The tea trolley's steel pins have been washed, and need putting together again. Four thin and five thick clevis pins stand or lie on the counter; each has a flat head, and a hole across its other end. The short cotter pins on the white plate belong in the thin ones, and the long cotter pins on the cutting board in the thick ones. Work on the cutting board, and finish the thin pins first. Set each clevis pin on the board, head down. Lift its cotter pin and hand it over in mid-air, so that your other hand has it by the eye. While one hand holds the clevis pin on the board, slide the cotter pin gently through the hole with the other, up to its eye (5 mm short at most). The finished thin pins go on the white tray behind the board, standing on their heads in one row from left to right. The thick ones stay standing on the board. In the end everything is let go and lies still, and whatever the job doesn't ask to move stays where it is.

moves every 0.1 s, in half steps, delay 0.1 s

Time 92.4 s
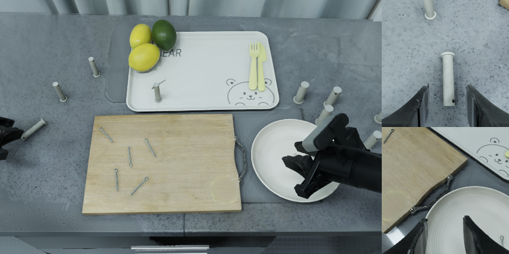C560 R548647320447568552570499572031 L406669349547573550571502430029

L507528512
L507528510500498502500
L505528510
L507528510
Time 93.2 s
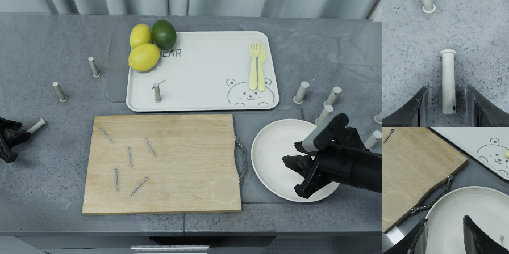C560 R548647320447568552569499572031 L407674350546573551572503431029

L504524506
L504524504
L504520504
L504516504
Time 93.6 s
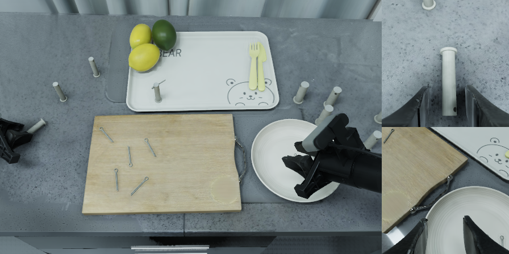C560 R548647320447568552569499572031 L408676351546573551572503431029

L504512504
L504512502
L504510502
L502510502
L500506502
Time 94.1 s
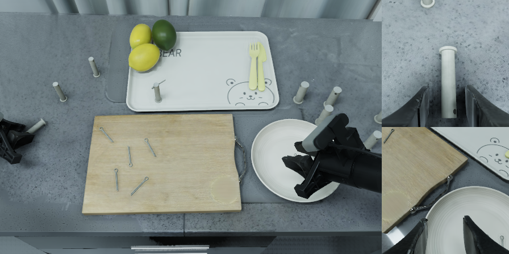C560 R548647320447568552569499572031 L408678351546573551572502431029

hold
hold
hold
hold
L500498500498500500470
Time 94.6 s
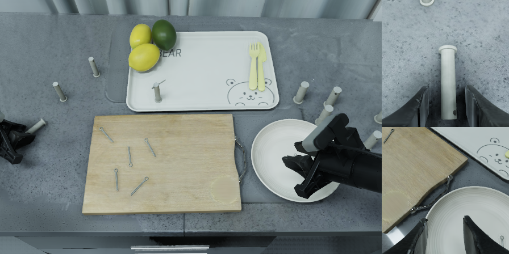C560 R548647320447568552569499572031 L408678351546573550572502431029

L500498500498500500470
L500500500500500500484
L500500500500500500488
L500500500500500500488
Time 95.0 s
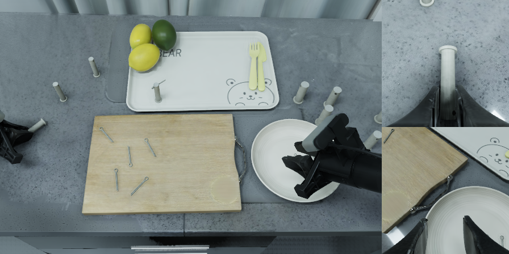C560 R548647320447568552569499572031 L408678351546573550572502430012

L500500498500500500488
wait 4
L499466510500500504490
L497430520503502508490
L518414529503514518490
L544412527504524524490
L563434520502534530490
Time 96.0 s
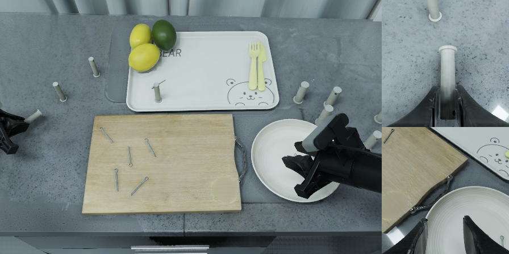C560 R548647320447568552569499572031 L409671355544576548568507427012

L569452511500536532490
L567466506500536534490
L562474504500534534490
L560476504502534534490
